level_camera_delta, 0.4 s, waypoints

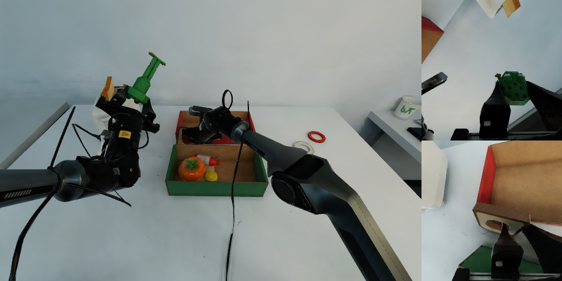R -46 470 508, -32 82 47, 95 27 18, 35. L -191 235 416, -9 -19 98, -70 -69 -20, 52. Camera 512, 1 68 73, 100 -2 0

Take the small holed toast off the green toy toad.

R502502501500500500499 L498501500500500500460
